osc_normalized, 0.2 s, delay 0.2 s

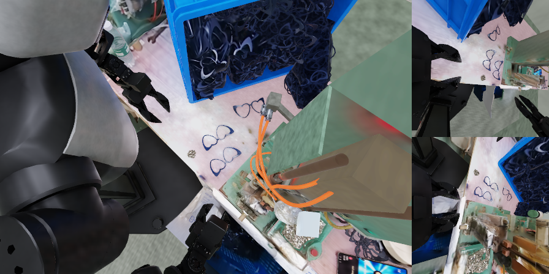R 173 -317 104, 55 27 -79, 44 -90 1, 44. L 174 70 99, 26 -56 -79, -90 -43 0, 44. Camera 156 -266 858, 14 24 -96, 86 -51 0

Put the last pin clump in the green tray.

[0.018, 0.240, -0.056, 0.006, -0.013, 0.271, -0.08, 0.000, 0.000, 0.000, 0.000, 0.000, 0.000, 0.04]
